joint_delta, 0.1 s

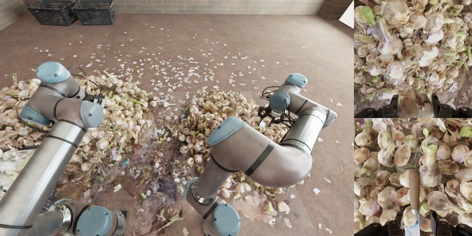R joints 43 -79 89 -99 -90 -12, 479 -595 237, -1 0 -100, 57 82 0, 45. L joints 78 -110 103 -96 -85 114, 425 337 377, 24 4 -97, 79 -58 17, 54. Camera -67 -54 964, 63 -2 -78, -2 -100 1

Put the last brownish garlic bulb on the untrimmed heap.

R500500500500500500499 L583598402466474305459
